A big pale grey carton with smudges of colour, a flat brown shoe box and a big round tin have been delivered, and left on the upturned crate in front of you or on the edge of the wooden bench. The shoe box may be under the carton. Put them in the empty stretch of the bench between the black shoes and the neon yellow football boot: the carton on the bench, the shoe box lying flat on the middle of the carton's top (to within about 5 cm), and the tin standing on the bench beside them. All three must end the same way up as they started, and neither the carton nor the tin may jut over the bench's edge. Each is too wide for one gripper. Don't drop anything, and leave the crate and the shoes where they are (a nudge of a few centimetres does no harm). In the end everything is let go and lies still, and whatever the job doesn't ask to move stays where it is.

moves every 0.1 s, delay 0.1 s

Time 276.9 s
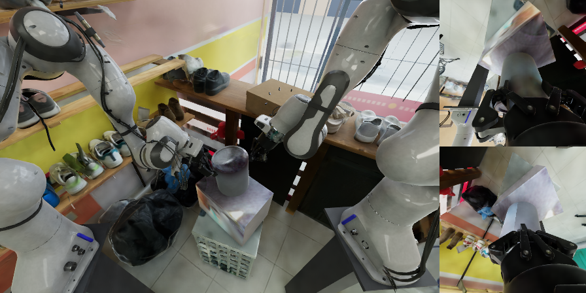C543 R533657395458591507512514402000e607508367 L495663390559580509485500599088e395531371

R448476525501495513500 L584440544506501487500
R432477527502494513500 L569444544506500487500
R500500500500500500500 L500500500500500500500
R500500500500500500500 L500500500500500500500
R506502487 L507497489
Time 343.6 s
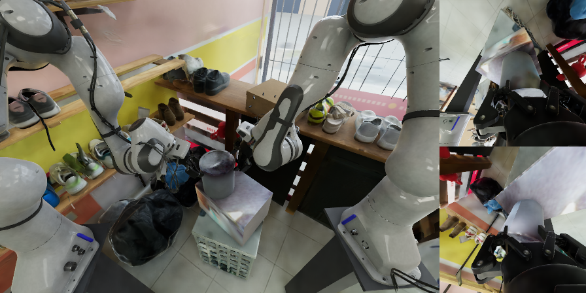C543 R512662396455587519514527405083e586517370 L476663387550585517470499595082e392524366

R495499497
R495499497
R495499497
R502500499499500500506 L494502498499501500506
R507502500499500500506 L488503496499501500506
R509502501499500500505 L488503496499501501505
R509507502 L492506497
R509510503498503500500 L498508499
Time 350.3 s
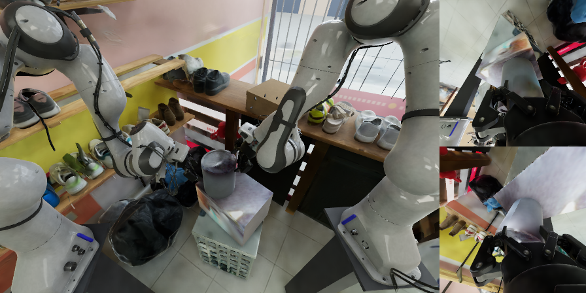C543 R513662395452586518514528405089e588519372 L474669387549586515471500596088e392528369

R506503503
R510495503
R513487504
R524487506
R534488508
R532491505
R527502502
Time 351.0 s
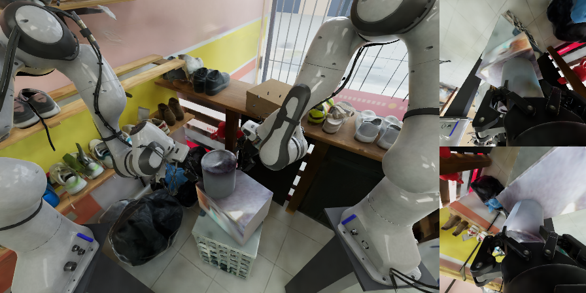C543 R516661397452586519513528405089e591518373 L474669387549586515471500596088e392528369

R519510498
R512512497
R508515498499500498500
R505516500499501497500
R502515502499501497500
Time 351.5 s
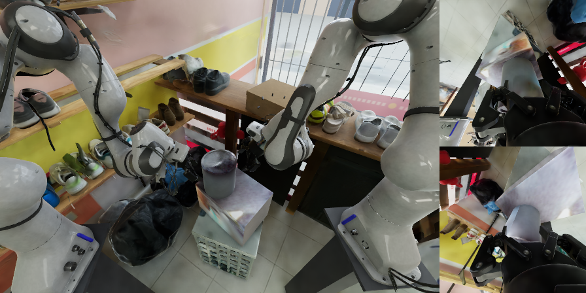C543 R521663397453587517513526404089e594519374 L474669387549586515471500596088e392528369

R500514503500502497500
R500513503500502497500
R500513503499502496500
R500513504499502496500
R502511505499502497500
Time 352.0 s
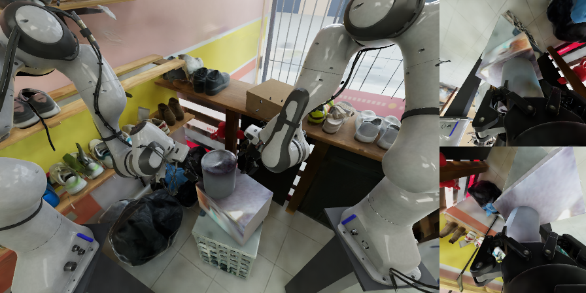C543 R520667396455588517512524404089e591521375 L474669387549586515471500596088e392528369

R503508505500501497500
R504506504
R505505504
R505504504
R505504504
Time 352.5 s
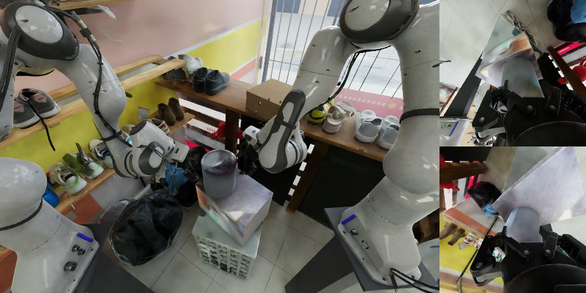C543 R520669396456588517511524404089e589522375 L474669387549586515471500596088e392528369

R504503503
R502502502
hold
hold
hold
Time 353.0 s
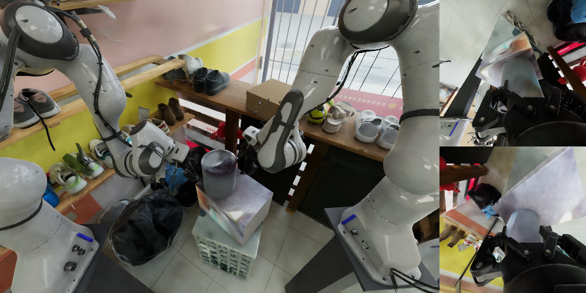C543 R521670397458589517512524404089e588522375 L474669387549586515471500596088e392528369

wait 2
R492498498 L504499500
R485497496500500501500 L508499499
R482496496 L509499499
R481497496 L512499501
R483498496 L514500502
R485499497 L514501503
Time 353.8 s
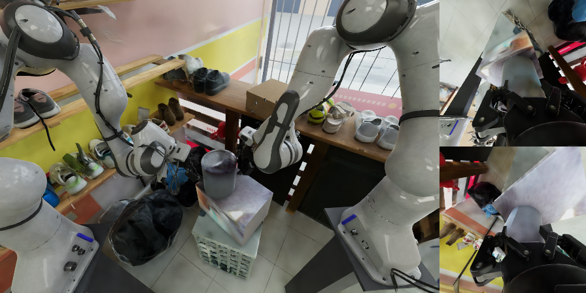C543 R517669396458589517512524404089e586522374 L476669387549586515470500596088e393528369

R489499498 L512501503
R488500498 L511502503
R486499497 L510502503
R484499496 L510503503
R483499495 L509503503
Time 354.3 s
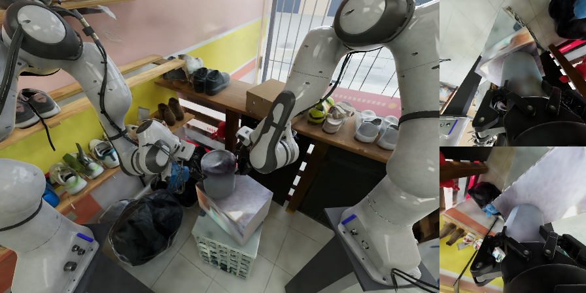C543 R514669396458589518511524404089e584522373 L480668388550586515471500596088e395528369

R484499495 L508503502
R484498495 L508502501
R484498495 L508502501
R484498495 L508502501
R484498494 L508502501
R484498494 L508502500
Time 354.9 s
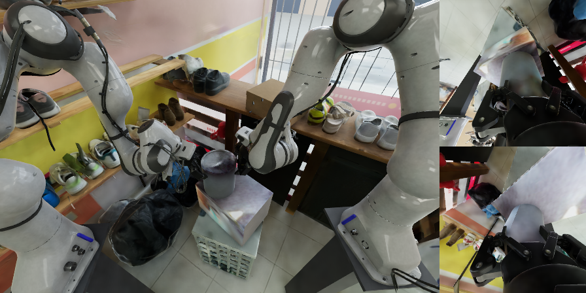C543 R514670397459589518511524404089e583522372 L480669389549586515470500595088e396528368

R483498494 L507502500
R483498494 L507501499
R483497494 L507501498
R483497494 L507500498
R483497494 L507500498
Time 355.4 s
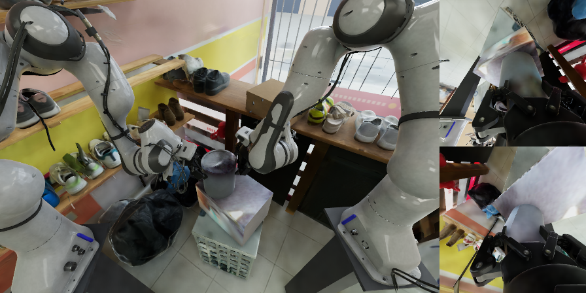C543 R514670397459590518511524404089e583522372 L480669389548586516470499596088e397528368

R483497494 L507500498
R483497494 L507500498
R483497494 L507500498
R483497494 L506500498
R483497494 L506500498
R480492495499498505494 L514494501501501497494
R477487495500497507494 L522487505502501494494
R465476495501496510494 L533476509504501492495
R450464495503495512500 L546465513505501489500
R447457496503495513500 L547457514506501489500
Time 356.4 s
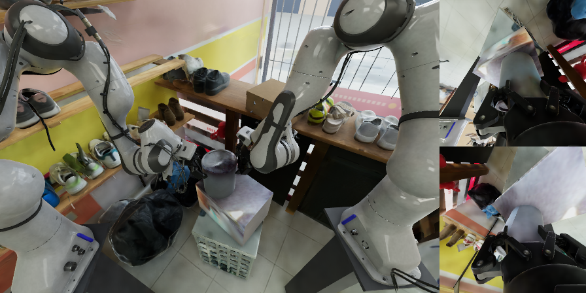C543 R515670397459590518511524404083e584522373 L480669389548586516471499596083e397528368

R444449496504495513500 L549450516507501489500
R442446499504495513500 L546447517507501487500
R439445499504495513500 L542447518507501485500
R435449503503495513500 L538452521506502484500
R431452506502495514500 L534457525506502484500
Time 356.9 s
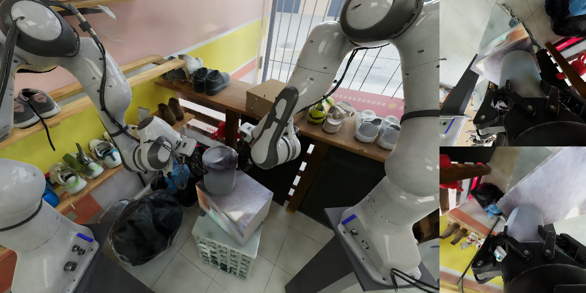C543 R516666400458589519511526404083e587520373 L481664393550585518470497595083e395526367

R433457514502495514500 L535462533506502484500e472513512
R436461521501495513500 L537466539506502483500
R445465525501495513500 L546468542505501483500
R452468527501495512500 L553469543505501482500
R462471525501496511500 L562470540505501482500
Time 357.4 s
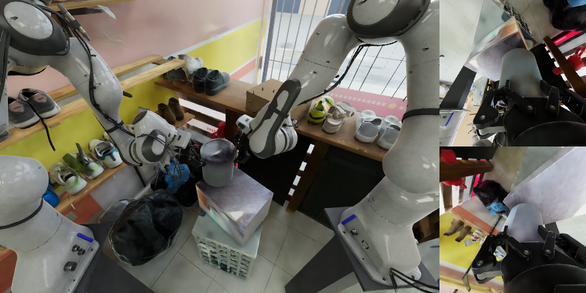C543 R514662410456588519511526404083e591519374 L479661402556581520471496596083e386528370

R469473522502497510500 L568470537505501482500
R475474515502497509500 L573470530505501482500
R478474510502497508500 L576470524505501483500
R481474500502497508500 L578471514504500486500
R484474492503496507500 L580472507503501489500
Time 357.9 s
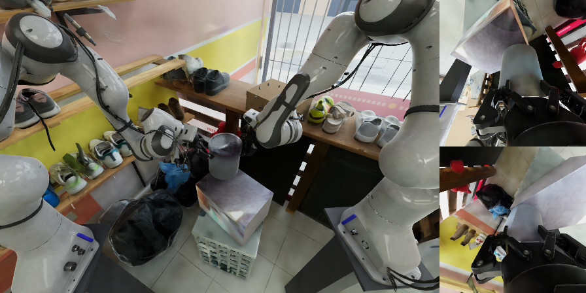C543 R523663420457588519511526404083e599519377 L489660412562575521471497596083e385535374

R484473481503496507500 L579472496503501491500
R500500500500500500500 L500500500500500500500
R500500500 L500500500500500500500
R485495501 L485504502
R484495500 L484504501
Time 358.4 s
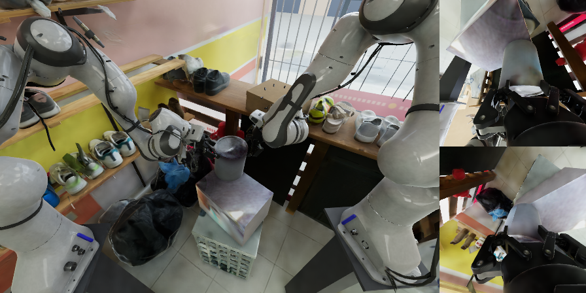C543 R529665420459589518511525404083e603519378 L495660413563575521471497596082e390537374

R487496498 L488501499
R490497497 L491500498
R491497496 L493499497
R491497496 L493499497
R505496499 L484498495500501499506
R516495501 L477496493500501499506
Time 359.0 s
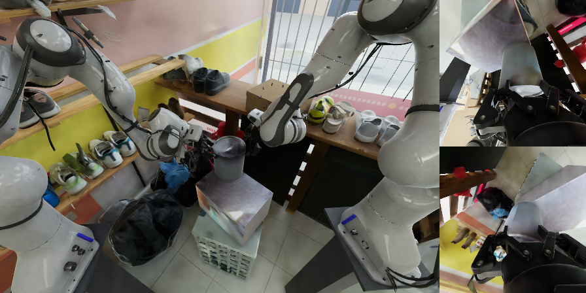C543 R528664421459589519510525404083e602519378 L493661413562576521471497596083e388537375

R521495502 L475496493500500499505
R522496501498499502460 L476499495
R521497500497500501460 L479501497
R516500501493502502460 L486505498501500499500
R511502502490504502460 L492509500
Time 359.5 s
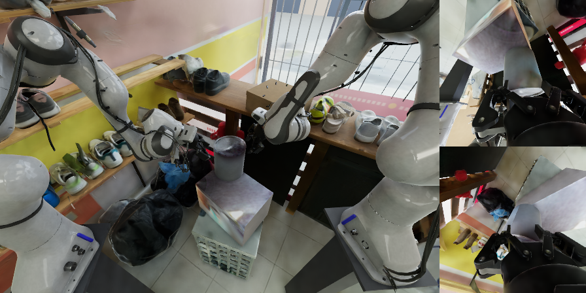C543 R531663423458589518510524404069e606519379 L488661411563576519472499596088e383537375

R507503504489506503460 L496512501500500498500
R504504507489507503460 L497515502
R502504507490507504461 L497517504
R500505507490507504471 L497517506
R500504506491507504482 L498517507501500498500
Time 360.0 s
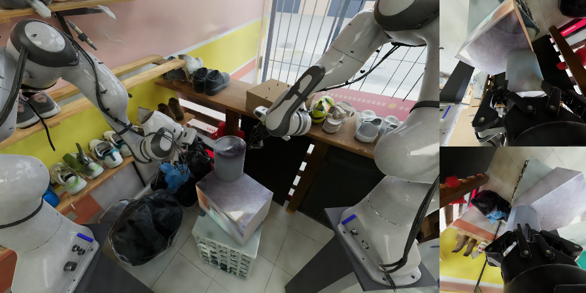C543 R534664424458590509505512401013e613520380 L487664410563576518473500596088e383539376

R500504507491507504492 L499516507
R501503506492507503500 L499515507501499498500
R501502505494505503500 L498512507
R501501504496504502500 L497509507
R502500503497504502500 L496507507
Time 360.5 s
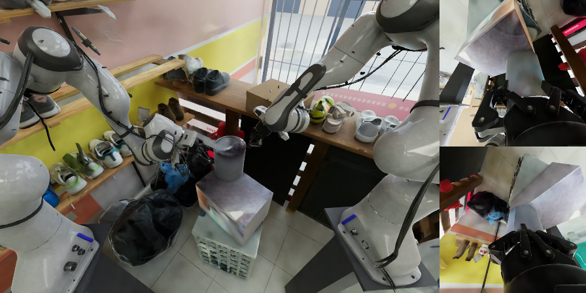C543 R534666425456590504500505400000e617523382 L488667410564575517474501597088e382543377

R502500502498503502500 L496506507
R503500502498503502500 L496505506
R503500502498502501500 L497504504
R502500501 L498502502
hold
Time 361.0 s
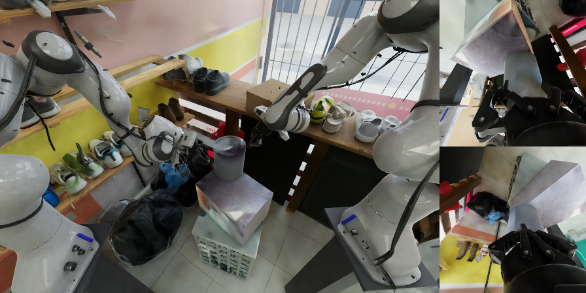C543 R534666425455589503497503400000e619523383 L487669411564575518473500596088e382545378

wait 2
L501498500
L501498499
L501498499
L501498499
L501498499
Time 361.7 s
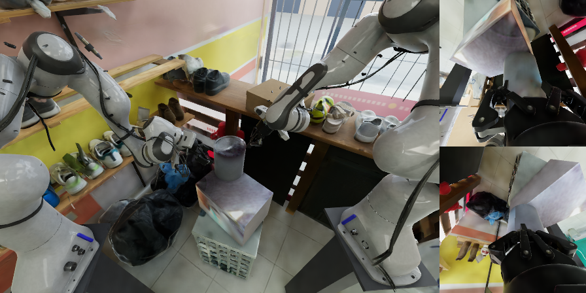C543 R534666425455589503497502400000e619524383 L487669412565574519473500596088e381546378

hold
hold
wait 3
R502501500504494499500 L500500500
R502501500507487499500 L501500500
R502502500510481499500 L502500501
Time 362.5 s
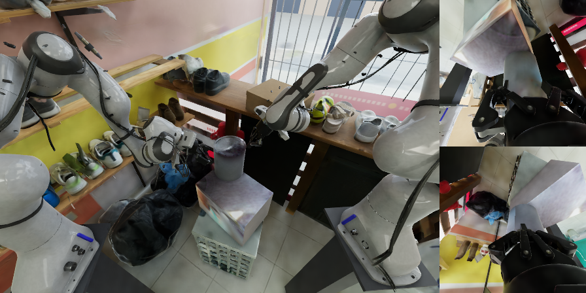C543 R534666425455589503500503400000e619524383 L488669412565574518473500596088e381546378

R503502500512478499500 L503500501
R503503500512477499500 L503500502
R503503499512477499500 L504501502
R503503499512476499500 L505501502
R502503499513476499500 L505501502
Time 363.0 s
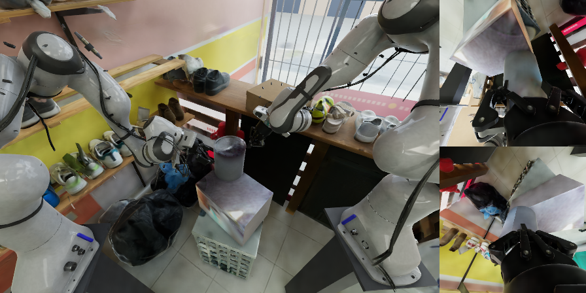C543 R534666425456590503525516405000e620524383 L488669412565574519473500596088e381546378

R502503499513476499500 L506502502
R502503499513476499500 L506502502
R496502498509482500500 L511503504
R491502498506489501500 L514503504
R488501498504494501500 L515504505
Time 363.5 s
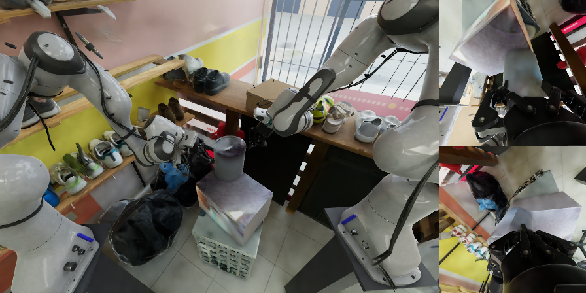C543 R535666424457590503549526417000e620524383 L489668412565573519473499596088e382546378

R488501498503496501500 L514505504
R488501499502497501500 L512506504497499501500
R489501500502498501500 L511507504497499501500
R489502500 L511507504497499501500
R487501499 L513507504497499501500
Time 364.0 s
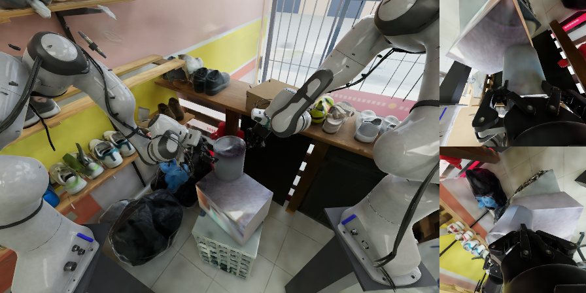C543 R532666423457590503552527419000e618524384 L493667414565573519474498597088e385546378

R487501498 L513507502497499501500
R487500498 L512507501
R487499498 L512506500
R487499498 L511506499
R487499498 L511506499
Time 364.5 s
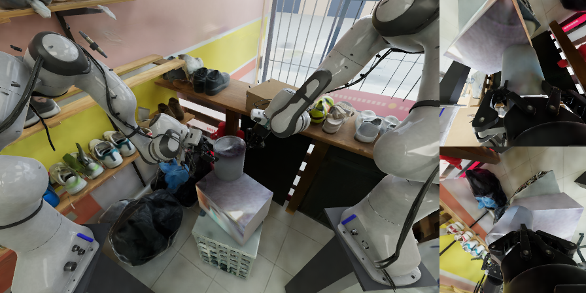C543 R532667423458591503552527419000e617524384 L493667415565574519473499596088e386546378

R487499498 L511506498
R487499497 L511505498
R487498497 L511505497
R487498497 L510504496
R487498497 L510503496
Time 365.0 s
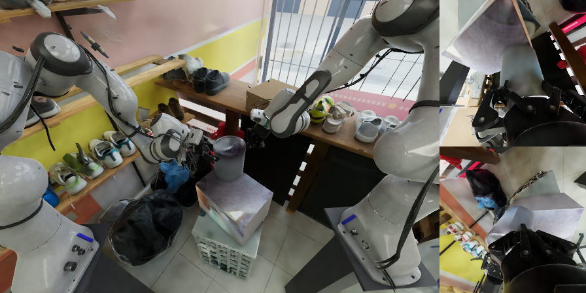C543 R532667424458591503552527419000e617524384 L494668416564574519472499596088e387546378

R487498497 L510502495
R488498497 L510502495
R488497497 L509501494
R488497497 L509501494
R488497497 L509501494
R488497497 L509501494
R488497497 L509501494
R488497497 L509501494
R495497502 L507501496
R500497506 L505501498
R505497509 L504501499
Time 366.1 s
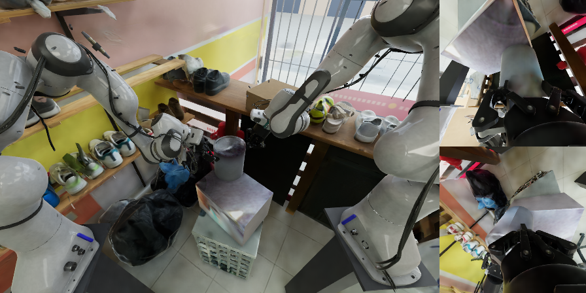C543 R532667424458591503552527419000e616524384 L494669416564575519472500596088e387546378

R506497510 L503501499
R502497507 L503500499
R499498504 L502500499
R498499502 L502500498
R496499501 L502500499
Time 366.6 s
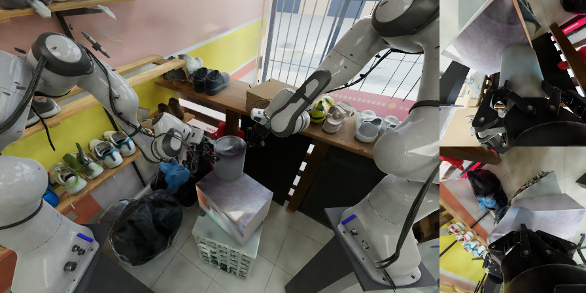C543 R532667425457590504552528419000e617525384 L494669416564575518472500596088e387546378

R493499500 L503500499
R490499500 L504500499
R487499499 L505500499
R487499499 L505500499
R488499499 L505500499
R489499499 L506499499
R489499498 L506499499
R489499498 L506499499
R489499498 L506499499
R489499498 L506499499
R489499498 L506499499
R489499498 L506499499
R489499498 L506499499
R489499498 L506499499
R489499498 L506499499
R489499498 L506499499
R480495495500499504500 L513491501501501496491
R471491491500498506500 L519483502503501494491
R458483489501497508500 L531471505504501492492
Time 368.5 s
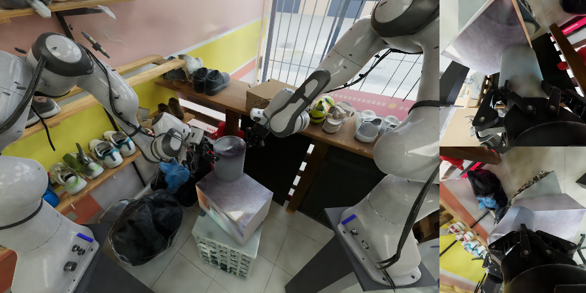C543 R532667425458590504552528419000e617525384 L493669416563575518472500596083e387546378

R500500500500500500500 L500500500500500500500
R500500500 L500500500
R504502500 L497503499
R503502500 L497503499
R503502500 L497503499
R514502504 L486503496
R526502507 L476503493
R524514507495506497540 L474513492498500507509
R520525507490511495540 L473522492496500514509
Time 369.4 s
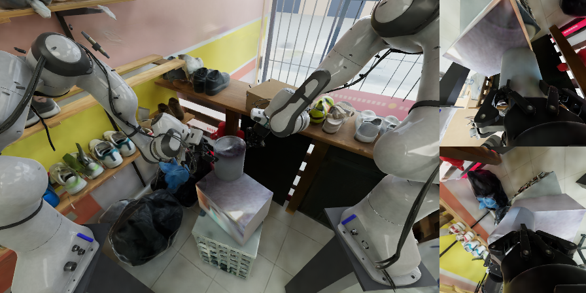C543 R532667425457590504552528419000e617525384 L493670416563576517472501596079e387546378

R513533504487514493540 L475526496495500520508
R506533504487515492540 L480520501497500521500
R503530504488514492540 L484511506498499519500
R505521504492510494540 L484501508500498513500
R508517506493509495540 L480502509499498511500
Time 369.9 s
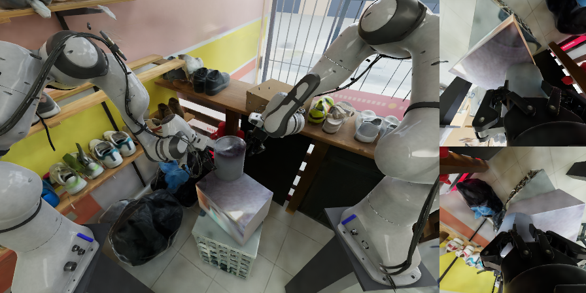C543 R533677426463593498540514410046e612529387 L491681411547588510475502597088e403541373

R511515506493508495537 L475505508499497510500
R513515506493508495528 L474508508498497510500
R512514506494507495518 L476508507498497509500
R511514505494507495509 L478507505498498509500
R511513504494507495500 L478506505499498509500
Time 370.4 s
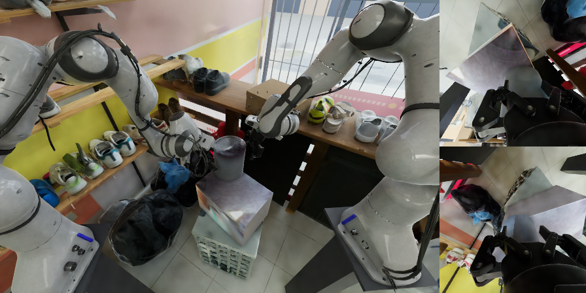C543 R532681426467594495533507406089e609532388 L490684411537592509475501597088e413538368

R511513504494506496500 L478506506499498508500
R511510505496505496500 L478503506499497506500
R512507505497504497500 L478501506499497504500
R513505504498503497500 L477500506499497503500
R513503504498502498500 L476500506499497503500
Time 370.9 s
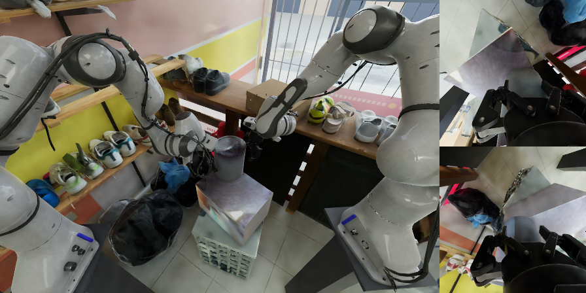C543 R532684426468595493529502404088e606534389 L490685411532594508475500597088e419537364

R514502504498502498500 L476500506500497503500
R514502504498502498500 L477500505500498502500
R512501503 L480499503
R509500502 L486498499
R505499500 L491498498
